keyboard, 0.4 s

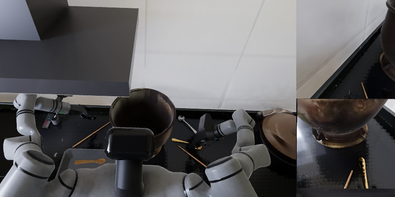R 246 914 595, -54 82 19, 33 0 94, 27. L -278 802 696, 59 70 41, 58 0 -82, 66. Camera 930, 2 70 71, 100 -3 0

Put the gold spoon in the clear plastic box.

R> f1 x27
